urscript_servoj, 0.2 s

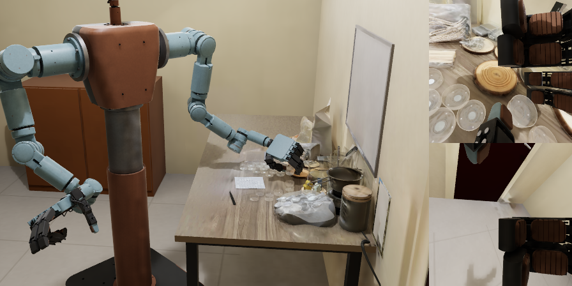R joints 111 -89 31 39 -66 -102 -17, 465 -453 178, 67 23 -70, -22 97 11, 145, tips -79 -43 124, -125 -204 92, -101 -217 86, -14 -82 62, 5 -92 53. L joints -79 -92 -146 60 -116 -59 -10, 384 596 44, -8 54 -84, 92 36 14, 35, tips -70 77 104, -76 125 112, -51 131 109, -12 82 61, 8 91 52. Torso joints 245. Base. Head 49 46. Camera 1498 -898 840, -69 64 -34, 68 73 0
servoj([1.9399, -1.5596, 0.5340, 0.6803, -1.1470, -1.7756, -0.2978]) # right
rq_move(1) # right
set_thumb([-0.079, -0.043, 0.124]) # right
set_index([-0.125, -0.204, 0.092]) # right
set_middle([-0.101, -0.217, 0.086]) # right
set_ring([-0.014, -0.082, 0.062]) # right
set_little([0.005, -0.092, 0.053]) # right
servoj([-1.3827, -1.6096, -2.5538, 1.0533, -2.0227, -1.0301, -0.1819]) # left
rq_move(194) # left
set_thumb([-0.070, 0.077, 0.104]) # left
set_index([-0.076, 0.125, 0.112]) # left
set_middle([-0.051, 0.131, 0.109]) # left
set_ring([-0.012, 0.082, 0.061]) # left
set_little([0.008, 0.091, 0.052]) # left
set_torso([0.245])
set_base([0.000, 0.000, 0.0000])
set_head([0.8481, 0.7987])

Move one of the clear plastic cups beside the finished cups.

rq_move(2) # right
set_index([-0.125, -0.204, 0.091]) # right
servoj([-1.3775, -1.7018, -2.5338, 1.1313, -2.1064, -0.9031, -0.1120]) # left
rq_move(193) # left
set_thumb([-0.070, 0.076, 0.105]) # left
set_little([0.008, 0.092, 0.053]) # left
set_head([0.8459, 0.7987])
